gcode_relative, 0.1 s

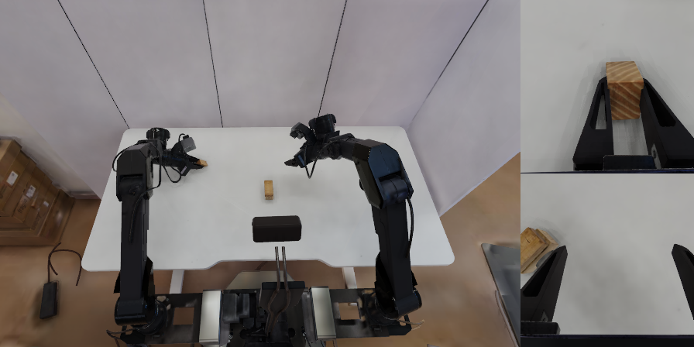R 476 -117 116, 43 49 -76, 72 -70 -4, 88. L 525 236 14, 26 -72 -65, -94 -34 0, 24. Camera -133 28 919, 56 -2 -83, -3 -100 0

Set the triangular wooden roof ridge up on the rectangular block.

T1 G91 G1 X0.0 Y0.0 Z0.0 A0.0 B0.0 C0.0 S88.5
T2 G91 G1 X-0.3 Y-0.4 Z6.9 A0.0 B0.1 C0.8 S0.0
